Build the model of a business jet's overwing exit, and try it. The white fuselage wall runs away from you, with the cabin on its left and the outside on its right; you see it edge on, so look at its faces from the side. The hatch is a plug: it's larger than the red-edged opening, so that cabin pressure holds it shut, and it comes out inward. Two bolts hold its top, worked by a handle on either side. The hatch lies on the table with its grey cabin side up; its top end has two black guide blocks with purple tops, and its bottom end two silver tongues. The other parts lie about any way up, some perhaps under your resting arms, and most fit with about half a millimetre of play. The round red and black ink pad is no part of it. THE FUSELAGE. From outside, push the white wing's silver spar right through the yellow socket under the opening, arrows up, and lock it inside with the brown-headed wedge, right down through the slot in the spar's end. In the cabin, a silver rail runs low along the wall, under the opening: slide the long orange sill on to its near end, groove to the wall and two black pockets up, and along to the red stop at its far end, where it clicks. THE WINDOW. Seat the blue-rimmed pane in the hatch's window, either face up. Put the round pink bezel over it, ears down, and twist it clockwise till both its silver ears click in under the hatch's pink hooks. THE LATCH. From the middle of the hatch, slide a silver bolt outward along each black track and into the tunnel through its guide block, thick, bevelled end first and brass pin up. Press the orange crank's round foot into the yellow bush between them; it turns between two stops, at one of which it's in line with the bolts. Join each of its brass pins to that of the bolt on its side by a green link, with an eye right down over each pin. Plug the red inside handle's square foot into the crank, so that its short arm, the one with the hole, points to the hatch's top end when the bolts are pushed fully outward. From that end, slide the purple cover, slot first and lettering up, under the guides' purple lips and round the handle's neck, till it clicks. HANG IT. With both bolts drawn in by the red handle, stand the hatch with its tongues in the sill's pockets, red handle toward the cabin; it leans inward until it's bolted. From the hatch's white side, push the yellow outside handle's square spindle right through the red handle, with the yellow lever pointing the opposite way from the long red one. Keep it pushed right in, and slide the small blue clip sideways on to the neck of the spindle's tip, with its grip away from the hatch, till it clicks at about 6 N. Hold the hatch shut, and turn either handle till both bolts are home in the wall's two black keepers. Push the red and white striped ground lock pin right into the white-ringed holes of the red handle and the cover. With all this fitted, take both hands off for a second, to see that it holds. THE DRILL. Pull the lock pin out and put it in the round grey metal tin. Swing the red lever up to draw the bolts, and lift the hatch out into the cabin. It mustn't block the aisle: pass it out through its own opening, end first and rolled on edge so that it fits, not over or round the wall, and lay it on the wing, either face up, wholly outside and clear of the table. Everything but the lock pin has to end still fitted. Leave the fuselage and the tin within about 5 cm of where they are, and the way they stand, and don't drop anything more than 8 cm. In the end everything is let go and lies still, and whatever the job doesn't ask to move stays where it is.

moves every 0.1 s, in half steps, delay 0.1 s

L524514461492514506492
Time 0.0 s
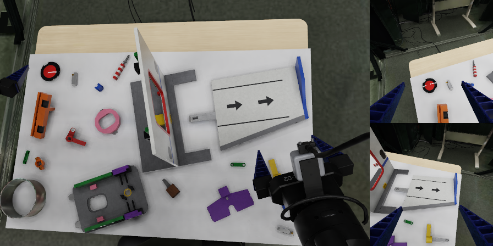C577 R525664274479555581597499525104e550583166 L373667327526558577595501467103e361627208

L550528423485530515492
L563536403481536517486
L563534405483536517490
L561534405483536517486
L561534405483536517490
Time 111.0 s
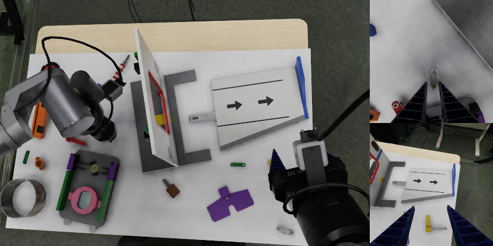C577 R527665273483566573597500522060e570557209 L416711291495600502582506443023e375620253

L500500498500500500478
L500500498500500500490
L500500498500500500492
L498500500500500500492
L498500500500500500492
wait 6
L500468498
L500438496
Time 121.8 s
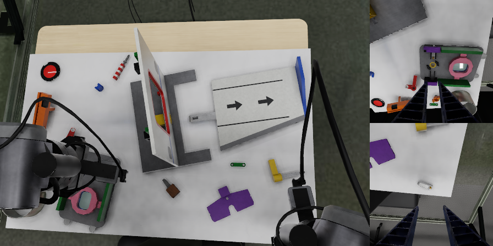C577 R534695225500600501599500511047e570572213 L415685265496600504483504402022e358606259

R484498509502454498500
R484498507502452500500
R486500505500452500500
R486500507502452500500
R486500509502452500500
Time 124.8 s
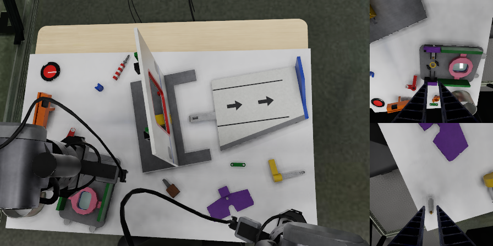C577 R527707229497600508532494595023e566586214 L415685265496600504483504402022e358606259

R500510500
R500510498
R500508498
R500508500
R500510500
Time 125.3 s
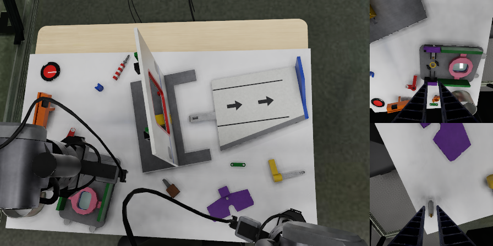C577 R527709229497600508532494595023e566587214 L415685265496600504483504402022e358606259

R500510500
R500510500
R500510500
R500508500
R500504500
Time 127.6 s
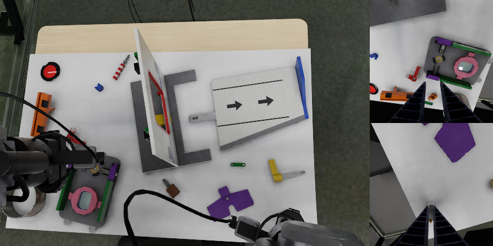C577 R527712229497600508531493595010e565589214 L407682270507599513508512401029e344599250

L449478519513458477505
L447478523515458477507
L447480523515458477505
L447480521513458477507
L445480521513458477505
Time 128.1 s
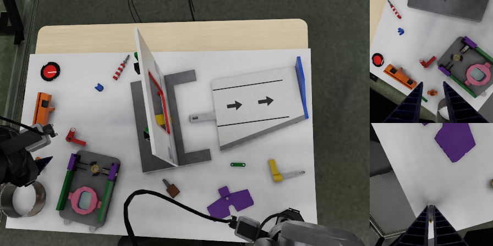C577 R527712229497600508531493595010e565589214 L394676276520593532549519415039e328585234

L445480521515458477507
L445480519513458477505
L445480519513458477508
L443480523515458479505e491470448
L443484519513456479507e495482446
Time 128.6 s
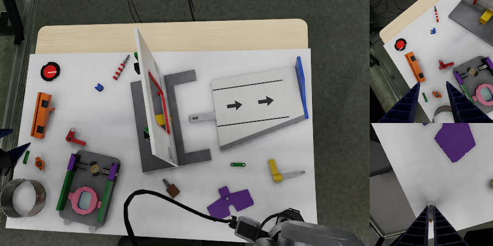C577 R527712229497600508531493595010e565589214 L382670282523582552581514443050e322571221

L441484521513456477505
L441482521513458477507
L439482521513458479505
L465490512507474490500
L486498503502492498500
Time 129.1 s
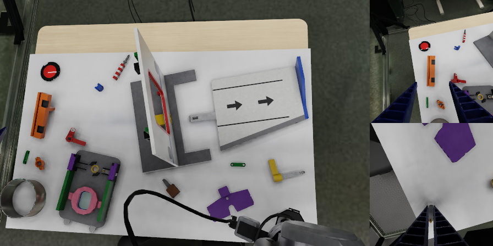C577 R527712229497600508531493595010e565589214 L370665288517572568597501475059e322568209

L498500500
hold
hold
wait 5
R500470498
R502438496
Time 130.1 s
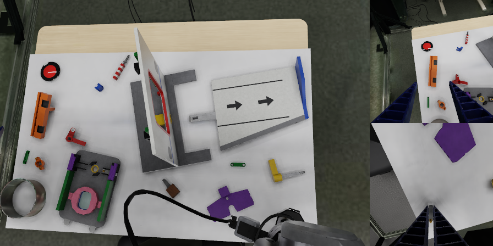C577 R527712229497600508531493595010e565589214 L368665288515571569598500479060e322569207

R505450488498520496492
R509474478494540492492
R512496465489548489492
R514504463487550487492
R514508459487550487492
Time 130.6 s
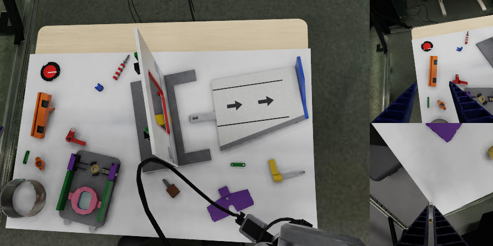C577 R530704222506600500556497583010e566585213 L368665288515571569598500479060e322569207

R518508461487550485492
R514504453487550483492
R510500451487550483492e489526481
R503496444485550483492
R501492444485550481492
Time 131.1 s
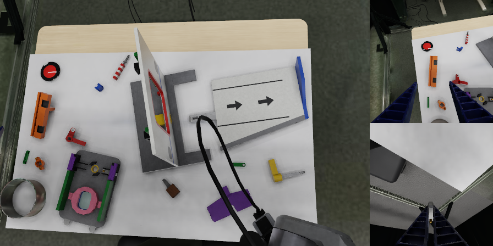C577 R533705210516597484584496554010e564591211 L368665288515571569598500479060e322569207

R497490442483548481492
R497488442481548479492
R493484442481546477492
R487480443481546477492
R479472439479546479492
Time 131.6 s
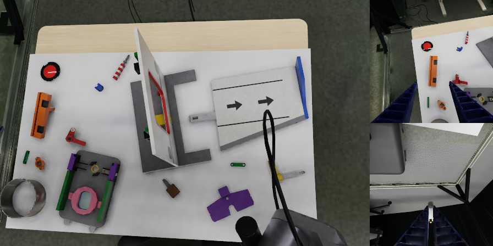C577 R532701192521588457598482510010e561597208 L368665288515571569598500479060e322569207

R477466439479544477492
R473466443477542475492
R471468445475542475492
R457492482491538476492
R445512513507530478492
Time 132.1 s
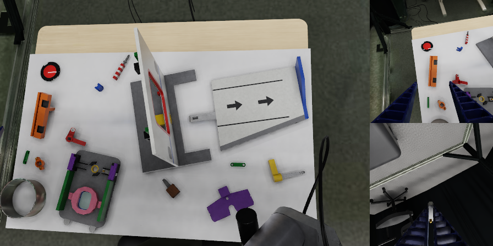C577 R525692177516572433589459478010e558602206 L368665288515571569598500479060e322569207

R430534550519522481492
R430544572527518485492
R426548584531518486492
R426544580529518486492
R420536580530518490492
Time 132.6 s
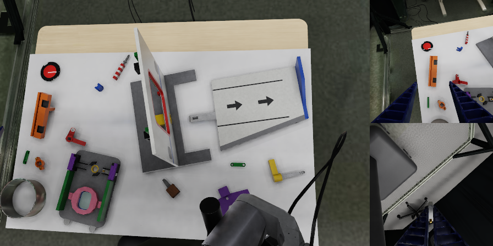C577 R510700188516580442576453455010e550612207 L368665288515571569598500479060e322569207

R420526580530518490492e456536534
R418520580530518492492e456532538
R416518584530518494492
R416514580530520496492
R414512578530520498492
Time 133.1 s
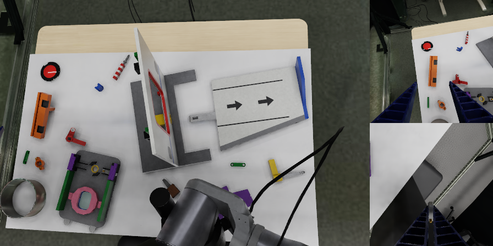C577 R487707211514592465561464429010e536623214 L368665288515571569598500479060e322569207

R412502575528520501492
R410492573528520503492
R409486571528520505492e449516523
R407484567526520507492e449514525
R407488571528520509492
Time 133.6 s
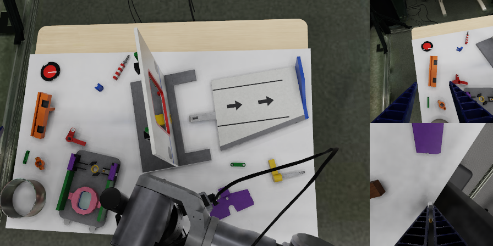C577 R466707227509598485547482414010e523629218 L368665288515571569598500479060e322569207

R407492569529522511492
R444518541516512507492
R481544515
R504542506
R500524504
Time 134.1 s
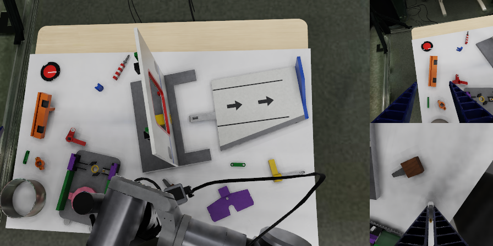C577 R449710240502600501536500407010e513631220 L368665288515571569598500479060e322569207

R498510504
Re503498512
Re505498512
R504500504
R504500504
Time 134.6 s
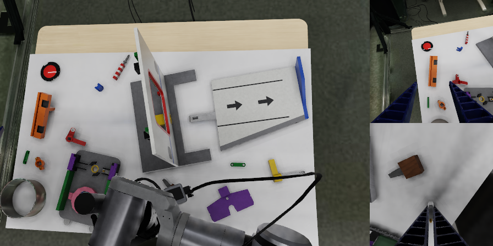C577 R449712240502600501537500407010e513631221 L368665288515571569598500479060e322569207

R504500504
R502500504
R502500504
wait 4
R502500502500500500514
R502500502500500500512
R500500500500500500509
hold
hold
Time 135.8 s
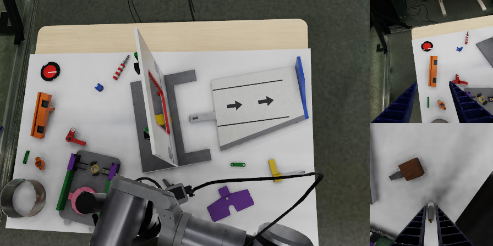C577 R449712240502600501536500407020e514631221 L368665288515571569598500479060e322569207

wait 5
R500478500
R500454500
R514446509497494510500
R533448516493486520500
R564452533500478532507
R576452540504472542507
